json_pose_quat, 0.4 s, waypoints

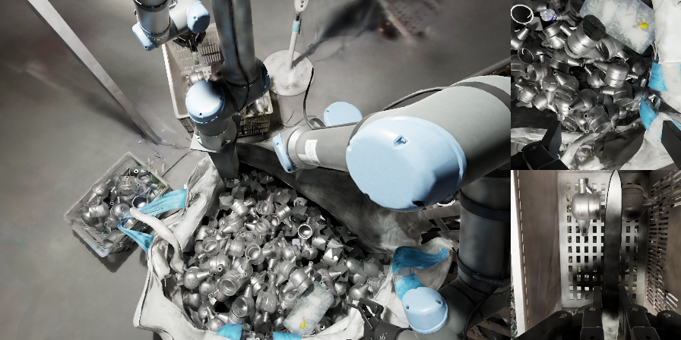R -359 -372 703, -8 -3 -100, -41 91 1, 16. L 542 309 728, 1 -43 -90, 100 1 0, 88. Camera 368 6 1542, -28 -5 -96, -16 99 0
{"right": {"position": [-0.359, -0.372, 0.703], "rotation": [0.042, 0.210, -0.977, 0.006], "gripper": 0.016}, "left": {"position": [0.542, 0.309, 0.728], "rotation": [0.159, 0.686, 0.693, -0.155], "gripper": 0.088}}

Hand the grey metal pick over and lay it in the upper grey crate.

{"right": {"position": [-0.349, -0.337, 0.576], "rotation": [-0.113, 0.120, -0.986, -0.007], "gripper": 0.000}, "left": {"rotation": [0.159, 0.686, 0.693, -0.154], "gripper": 0.087}}
